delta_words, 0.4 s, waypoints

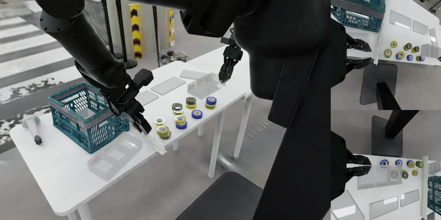R 302 601 1118, -30 91 -29, -69 0 72, 2. L -82 587 696, 26 91 33, 78 0 -63, 22. Camera 709, 0 58 82, 100 0 0

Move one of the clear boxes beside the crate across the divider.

R right 81 down 9 away 102 cw 1 close 2 L left 90 down 27 near 99 tipnear 1 ccw 5 open 1
